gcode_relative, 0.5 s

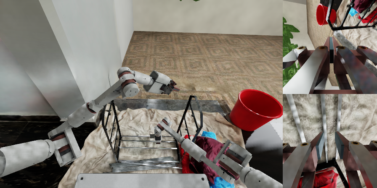R 598 -123 71, 30 -11 -95, 95 -1 31, 23. L 597 -169 596, 38 -72 -58, -26 51 -82, 0. Base. Camera 113 1 1045, 71 0 -71, 0 -100 0

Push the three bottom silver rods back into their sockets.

T1 G91 G1 X0.0 Y0.0 Z0.0 A0.0 B0.0 C0.0 S24.0
M100 (base) 8.1 9.7 0.0
